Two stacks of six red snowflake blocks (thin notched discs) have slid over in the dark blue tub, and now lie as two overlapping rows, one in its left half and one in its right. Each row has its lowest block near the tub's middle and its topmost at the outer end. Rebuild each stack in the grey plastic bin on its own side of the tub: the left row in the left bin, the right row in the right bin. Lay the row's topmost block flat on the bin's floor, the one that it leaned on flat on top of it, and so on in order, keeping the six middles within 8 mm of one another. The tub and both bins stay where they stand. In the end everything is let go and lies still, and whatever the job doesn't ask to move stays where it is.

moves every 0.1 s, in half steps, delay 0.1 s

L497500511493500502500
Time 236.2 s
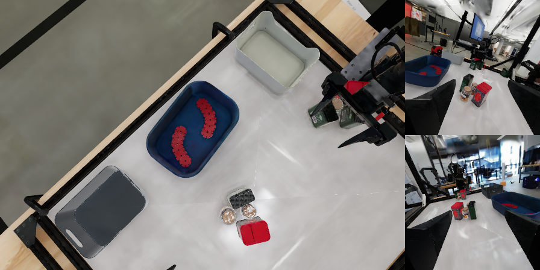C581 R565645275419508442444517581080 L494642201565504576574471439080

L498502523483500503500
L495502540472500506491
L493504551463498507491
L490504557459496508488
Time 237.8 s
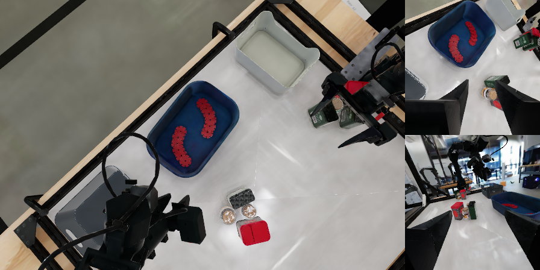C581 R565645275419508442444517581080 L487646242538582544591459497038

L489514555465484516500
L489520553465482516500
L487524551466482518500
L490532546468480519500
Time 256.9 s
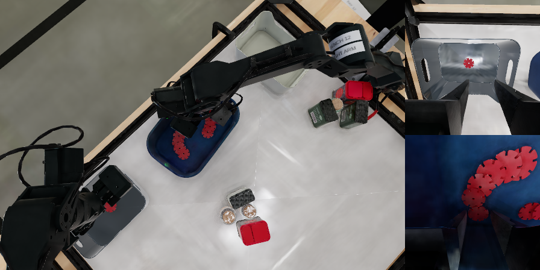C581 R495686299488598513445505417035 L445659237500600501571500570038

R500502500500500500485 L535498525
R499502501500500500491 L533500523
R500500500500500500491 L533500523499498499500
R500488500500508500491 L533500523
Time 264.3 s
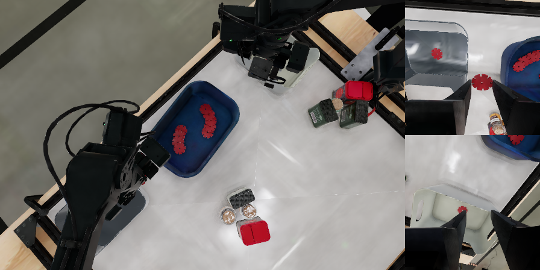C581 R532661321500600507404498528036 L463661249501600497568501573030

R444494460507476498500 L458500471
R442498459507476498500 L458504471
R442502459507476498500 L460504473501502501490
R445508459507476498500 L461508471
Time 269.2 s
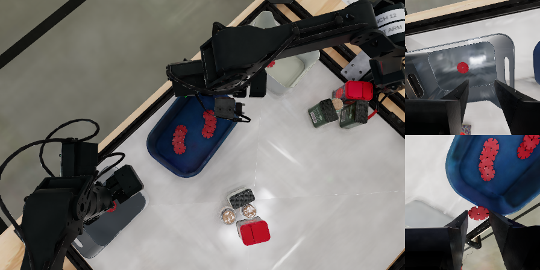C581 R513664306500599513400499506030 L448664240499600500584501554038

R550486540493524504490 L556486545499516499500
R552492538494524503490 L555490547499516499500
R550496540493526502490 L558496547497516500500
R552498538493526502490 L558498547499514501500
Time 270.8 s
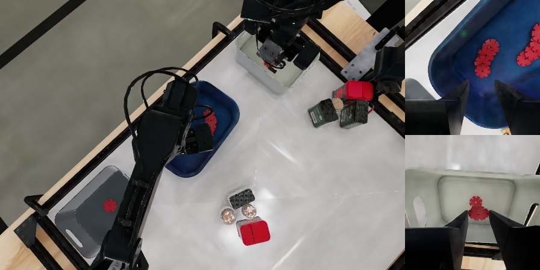C581 R546671331502600500421502562030 L483675269499600499598501519038

R502516504499504501490 L506520503499502501500
R500514503499504501490 L503520500497504500500
R501512501 L501514501
R501510501500504500490 L503510500
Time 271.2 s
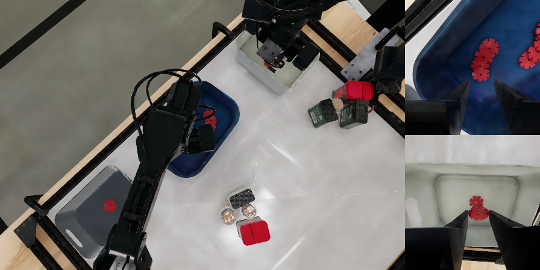C581 R547674332502600499423502564030 L484679270499600498599502517038

R500510500 L501510501499502501500
R500508500 L501510501
R499506501499502501490 L503508500
R500508503 L503510500497502500500
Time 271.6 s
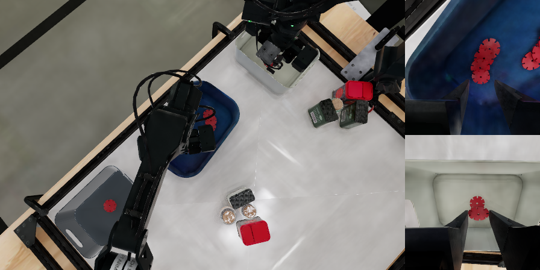C581 R547676332502600498424503565030 L484681270499600497599502516038

R500506500 L501506501
hold
hold
hold
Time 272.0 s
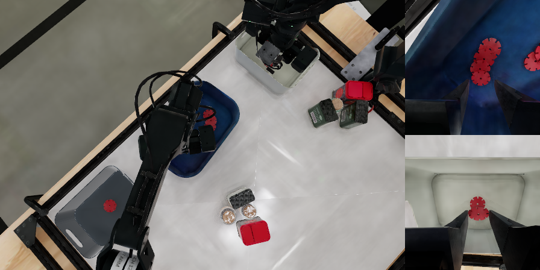C581 R548677332502600498424503565030 L484682270498600496599502515038

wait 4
R500516500 L499508501500498500500
R497532500 L499518501500496500500
R499534499 L500518503
R499530499 L501516501
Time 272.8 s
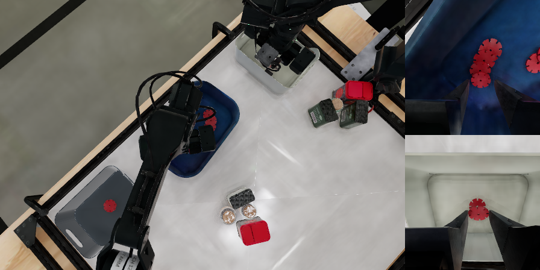C581 R547681332501600498424502565030 L485684270498600497599502516038

R499520499 L500510500
R499516499 L500506500
R500506500500500500508 L500502500500500500484
R501504501 L500502500500500500484
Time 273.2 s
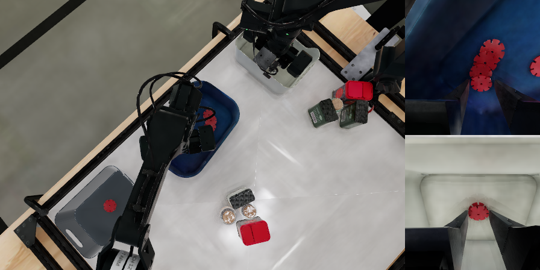C581 R547685332501600498424502565030 L484686270499600497599502517035

R500502500500500500514 L500500500500500500490
R500500500500500500506 L500500497500500500492
R500496500 L500486500500498500492
R500492500 L500474500500494500492
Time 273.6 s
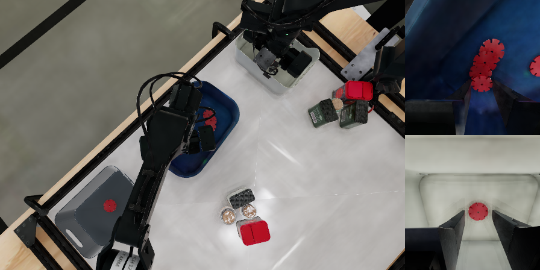C581 R547685332501600498424503565038 L485686270499600497599502517031

R497480500501496501500 L499454499504490498490
R497468500503490500500 L494442494507486498490
R494450497503484500500 L486436489507486498490
R493436493503478500500 L480438484503486500490
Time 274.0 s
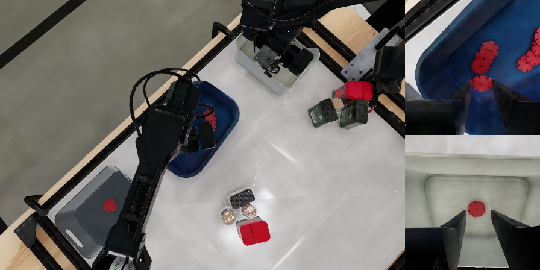C581 R546680332501600499422502563036 L484676270499600500597500524031

R481432485504474501500 L470446474497486500490
R474436475504474501500 L464452468493486502490
R462448467504474501500 L457462461496484502490
R457456461503476500500 L454470459500484500490
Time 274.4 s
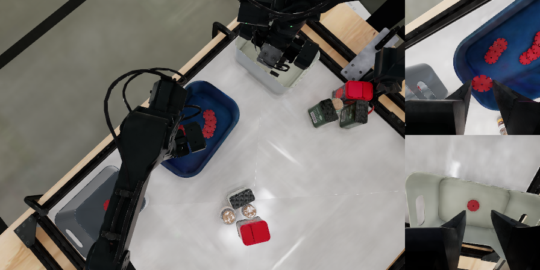C581 R543668328501600501412500548036 L477666265499600498594502533031

R451468456503474500500 L452480457501486499490
R448476453503474500500 L452484460503486500490
R447486455503476500500 L449490457501486501490
R445490453503476500500 L451494456501486501490
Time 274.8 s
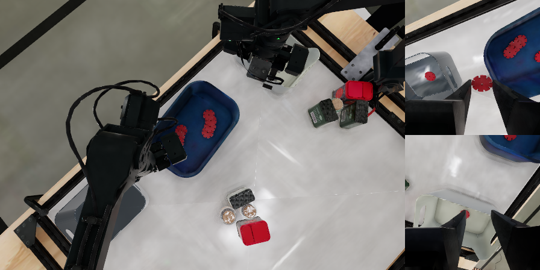C581 R533662319501600503405500532036 L468662257499600498590502543031

R447496452504476498500 L449496457501486499490
R445498450506474500500 L448500456501486499490
R444504452506474500500 L449502457501486499490
R444508452504476498500 L451506456500486500490
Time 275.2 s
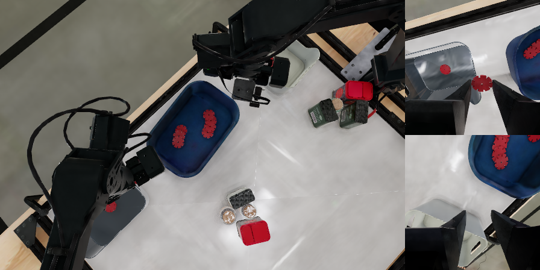C581 R522661310500600506401500515036 L457661248499600499585501552031

R447516452504476498500 L451510456501486501490
R448520453503476500500 L449514457503486500490
R451532459503474500500 L452522460501486499490
R457540461504476498500 L455526463501486499490
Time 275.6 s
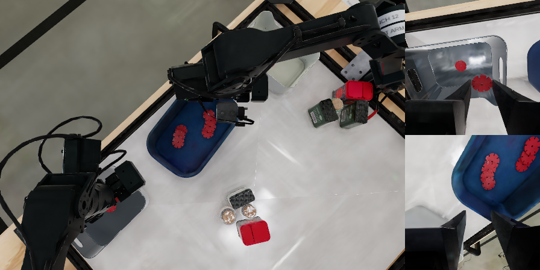C581 R511665300500600508400500498036 L447663240499600500580501560031

R473526477503484500500 L475518477500492500490
R481530485501488499500 L483522483500492500490
R486534489501486499500 L486526486503492500490
R486538489501486499500 L483530483503492500490
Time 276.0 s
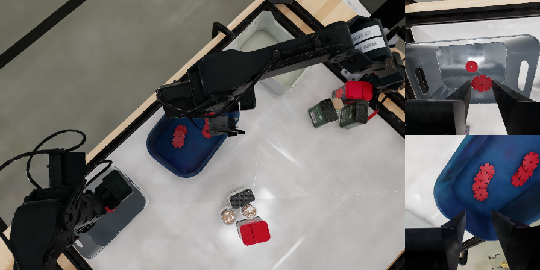C581 R506672296500600510401501487036 L442668235499600500576500565031

R490526490503490500500 L488520489
R494522494501494499500 L494516494500496500490
R497520497500496500500 L497516497
R499520499500496500500 L497518497
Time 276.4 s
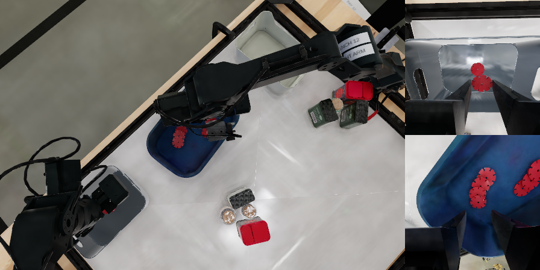C581 R504677294500599511402502480036 L440672233499600501573500568031

R499518499 L499514499
R499512499500496500500 L499512499500498500490
R499510499 L499510499
R500510500 L500510500
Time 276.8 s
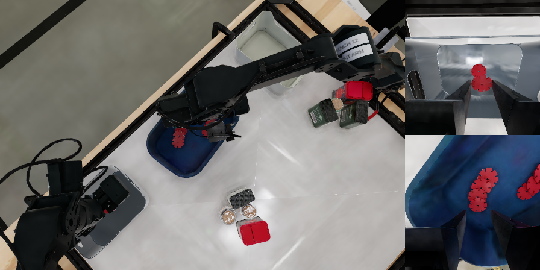C581 R504680294500599511402502478036 L439675232499600501573500569031

R499510499501498499500 L500508500
R499512499 L500508497500498500490
R499506499 L499506499
hold
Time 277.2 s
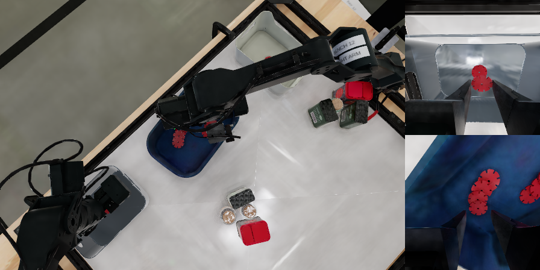C581 R504682294501599511403503477036 L439676232499600501572500569031

hold
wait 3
R500512500500500503500 L499516501
R499522499499502504500 L497532503
R499524501 L499536501
